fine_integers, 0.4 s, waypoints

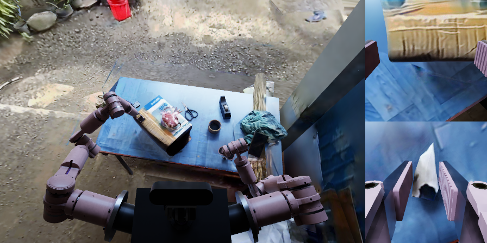R 350 -267 34, 29 -19 -94, -57 -82 -1, 25. L 525 248 217, 30 -19 -94, -71 -70 -9, 80. Camera -117 -1 1269, 50 0 -87, 0 -100 0
35007,-26710,3440,28644,-8937,5152,2475,52500,24836,21672,27892,-12001,5447,8044

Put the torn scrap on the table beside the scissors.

39472,-25623,8889,29695,-5726,6916,2314,52500,24837,21669,27896,-12010,5447,8118
